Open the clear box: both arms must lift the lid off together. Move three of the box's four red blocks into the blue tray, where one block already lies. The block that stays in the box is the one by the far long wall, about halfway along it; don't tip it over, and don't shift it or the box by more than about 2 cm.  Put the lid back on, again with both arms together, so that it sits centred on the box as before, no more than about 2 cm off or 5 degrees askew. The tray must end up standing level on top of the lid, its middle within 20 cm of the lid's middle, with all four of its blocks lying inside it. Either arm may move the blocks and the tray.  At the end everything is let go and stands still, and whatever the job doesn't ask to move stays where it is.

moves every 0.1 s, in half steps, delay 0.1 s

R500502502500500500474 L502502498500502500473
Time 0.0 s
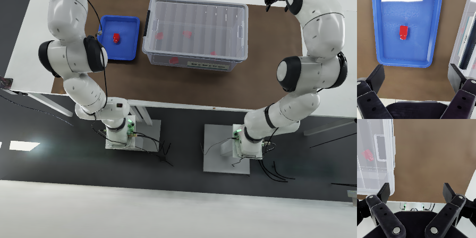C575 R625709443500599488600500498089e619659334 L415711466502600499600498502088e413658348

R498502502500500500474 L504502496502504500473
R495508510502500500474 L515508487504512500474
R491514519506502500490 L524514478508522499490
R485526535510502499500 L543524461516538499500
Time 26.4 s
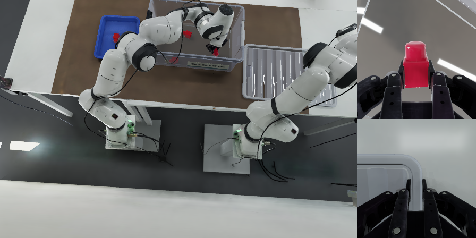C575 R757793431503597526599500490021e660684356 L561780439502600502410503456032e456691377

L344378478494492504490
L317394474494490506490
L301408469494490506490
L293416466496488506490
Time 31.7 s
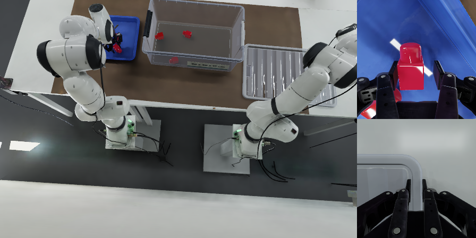C575 R757793431503597526599500490021e660684356 L404793446500600500429500429052e411658348

L521388492498502498500
L541360489496506496536
L561342487494508494536
L587336485493512492535
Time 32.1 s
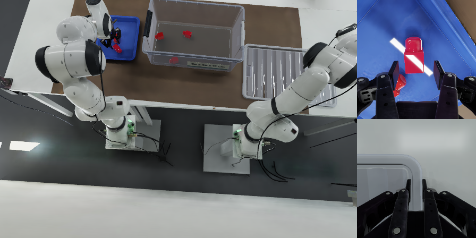C575 R757793431503597526599500490021e660684356 L405780446499600499428499431059e412657342

L605338486491514489523
L621350482489516487510
L631358484487518487500
L641378483487520485500
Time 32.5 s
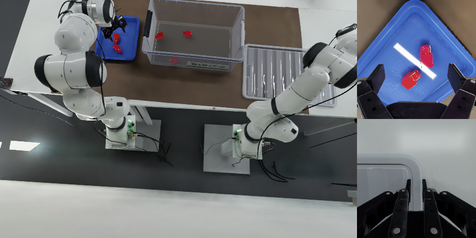C575 R757793431503597526599500490021e660684356 L420756444502600495422498437088e415655332

L649394482485522485500
L659418482483524485500
L667436481481524485500
L679460484479526486500
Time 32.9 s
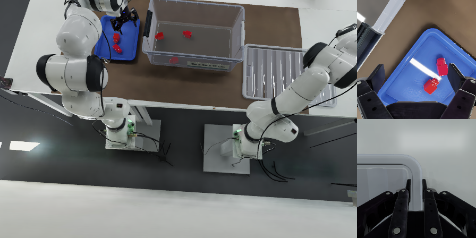C575 R757793431503597526599500490021e660684356 L441742442505599490415499448088e416655332

L686480487477526486500
L688498489475526488500
L686510489473524488500
L672530491473522490500
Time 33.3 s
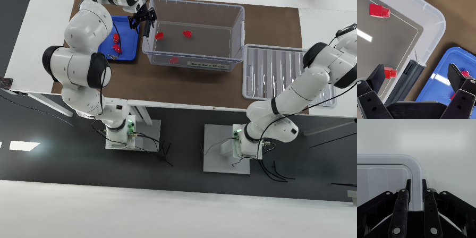C575 R757793431503597526599500490021e660684356 L463741439507598483408500460088e419656338

L658546492473520490500
L632572492477514492500
L612592491479510492500
L586600493483506493500
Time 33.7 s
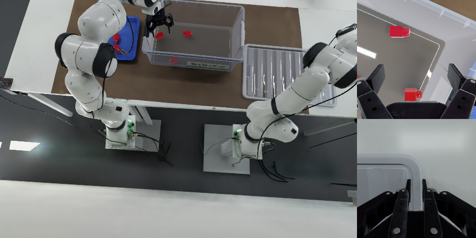C575 R757793431503597526599500490021e660684356 L484753438507596472404499472088e424660352

L568602497487504493500
L552584498492500495500
L540568495494500494500
L530540494
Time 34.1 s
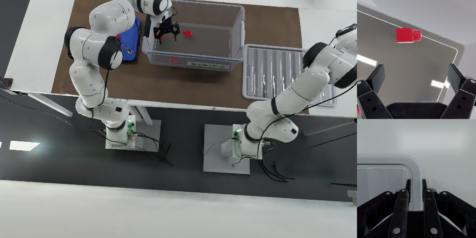C575 R757793431503597526599500490021e660684356 L490769438508594468403499474088e426664361

L523518492
L519502490
L519494490
L519494490
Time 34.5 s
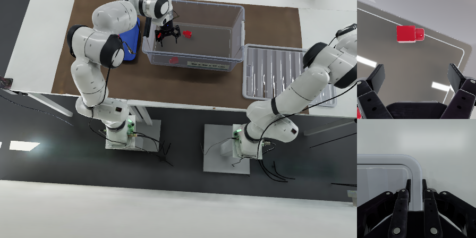C575 R757793431503597526599500490021e660684356 L491772438508594468403499474088e427666363

L519494490
L519494490
L519494490
L519494490
L517494493
L512494495
L508494497
L506494500
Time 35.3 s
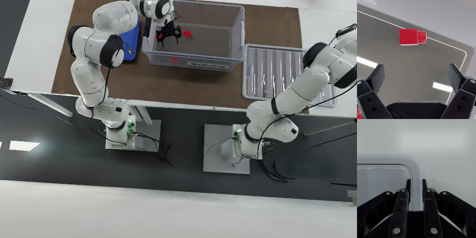C575 R757793431503597526599500490021e660684356 L493771437508594467403499475088e427666363

L506494500
L506496500
L506496500
L506496500
L506494500
L506496500
L504496500
L504496500
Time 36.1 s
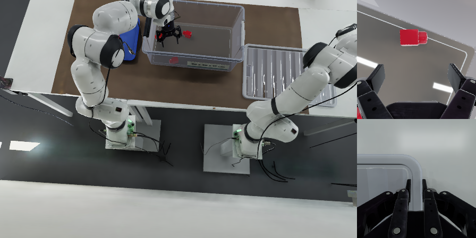C575 R757793431503597526599500490021e660684356 L493771437509594467403500474088e427666363

L504496500
L504496500
L502496500
L502496500
L500496502
hold
L502498500
L502498498
L505506486
L508512475
L513526461
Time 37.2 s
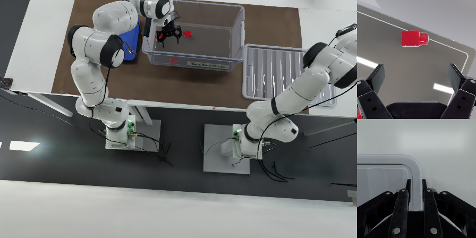C575 R757793431503597526599500490021e660684356 L494772436509594467403500474088e427666363

L514536451
L512548445
L508554443
L502556452
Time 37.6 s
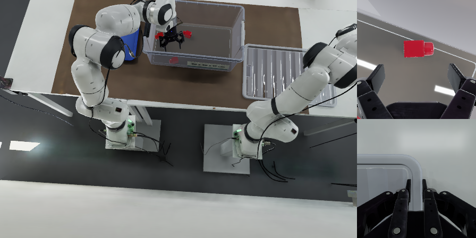C575 R757793431503597526599500490021e660684356 L498779430510594466403501475088e428666363

L499554462
L496548476
L495544486
L497538492
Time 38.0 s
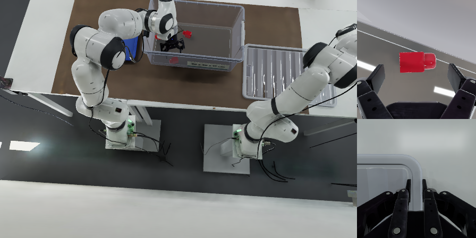C575 R757793431503597526599500490021e660684356 L498786426509594467403501475088e429666363

L500536496
L500532498
L502530498
L502526498
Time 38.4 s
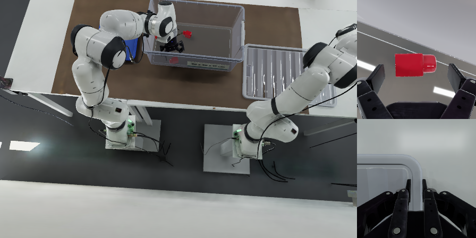C575 R757793431503597526599500490021e660684356 L497790425510594467403501474088e429666364

L500524498
L500520498
L500516498
L500514500
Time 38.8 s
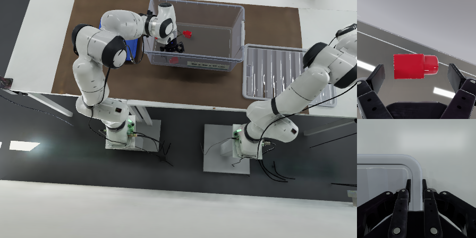C575 R757793431503597526599500490021e660684356 L498792425510594467403501474088e430667365

L500510500
L500510500500500502460
L500510500500500502460
L500510500500500502460
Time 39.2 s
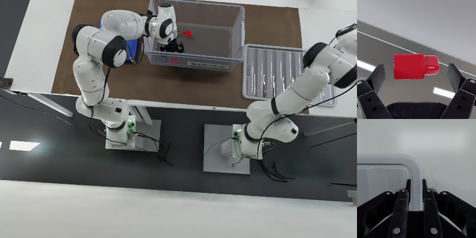C575 R757793431503597526599500490021e660684356 L498793425510594467403501474079e430667365

L500510500500500502460
L498510500500500502460
L498508500500500502460
L498508500500500502460
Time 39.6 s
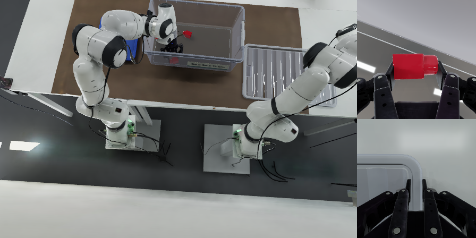C575 R757793431503597526599500490021e660684356 L498793425510594467403501474057e430667365

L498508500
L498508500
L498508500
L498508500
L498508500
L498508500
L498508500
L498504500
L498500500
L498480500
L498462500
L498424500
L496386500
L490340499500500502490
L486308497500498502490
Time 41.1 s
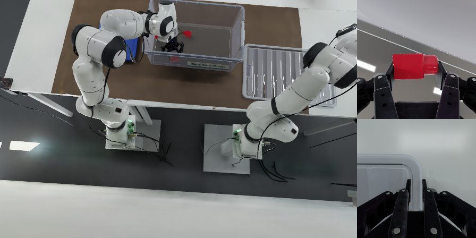C575 R757793431503597526599500490021e660684356 L499787426510594466403501474057e429666363

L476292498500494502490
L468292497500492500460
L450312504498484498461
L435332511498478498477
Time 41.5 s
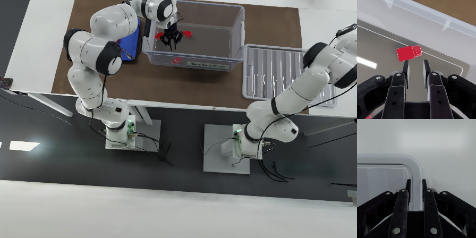C575 R757793431503597526600500490021e660684356 L496761428509594468404499472017e426662355

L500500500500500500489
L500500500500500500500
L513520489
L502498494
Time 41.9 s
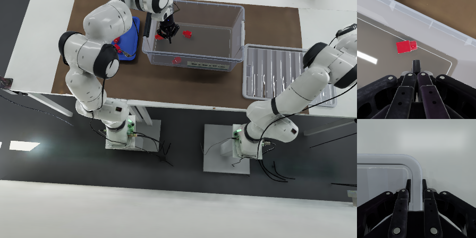C575 R757793431503597526600500490021e660684356 L493753430510595469406499467000e425660351

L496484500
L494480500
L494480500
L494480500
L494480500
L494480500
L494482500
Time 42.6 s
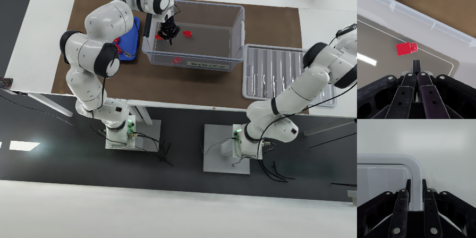C575 R757793431503597526600500490021e660684356 L494754430510594469405499468000e425660352

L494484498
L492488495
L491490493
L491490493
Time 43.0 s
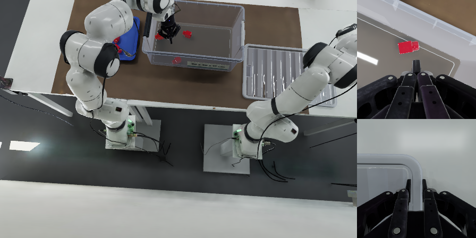C575 R757793431503597526600500490021e660684356 L494753431510595469405500467000e425660352

L491490493
L491492493500498502540
L491492493500498502540
L494496496504488504540
L494498498510478505540
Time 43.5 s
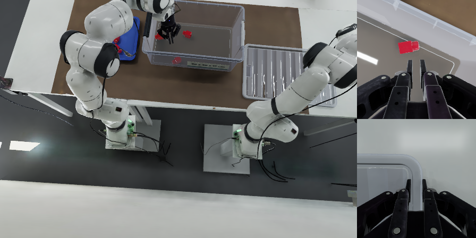C575 R757793431503597526600500490021e660684356 L494753431510595470406499466026e425660352

L496504504517462509536
L496510504523450512523
L498518504528436520511
L498520504532424526500
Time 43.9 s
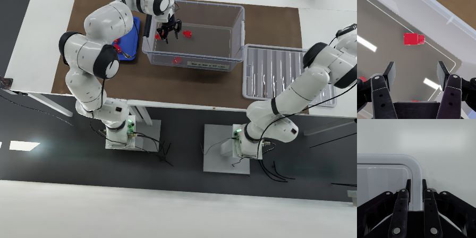C575 R757793431503597526600500490021e660684356 L496754435512597479415499448062e425660350

L500522504533416532500
L500524506531412534500
L503524510525412536500
L503526516521410536500
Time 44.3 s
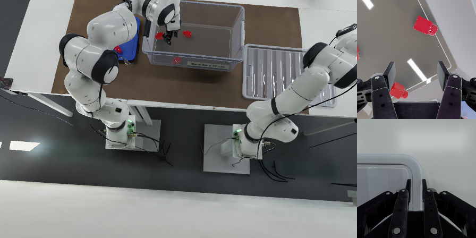C575 R757793431503597526600500490021e660684356 L496758437500600497446498416062e426659347

L508530521515410539500
L512534527507408542500
L519536533499410542500
L523538538495410541500
